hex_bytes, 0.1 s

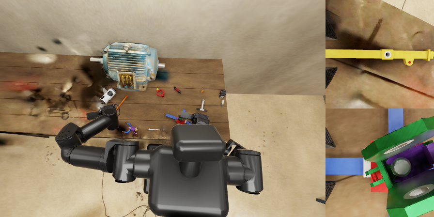R 250 1153 207, 1 100 0, 34 -1 94, 49. L -432 1099 241, -32 95 -3, -32 -7 94, 40. Camera 1179, 0 96 29, 100 0 0

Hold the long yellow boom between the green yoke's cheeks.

7FE8077C080080080084F8008008008008008009E5
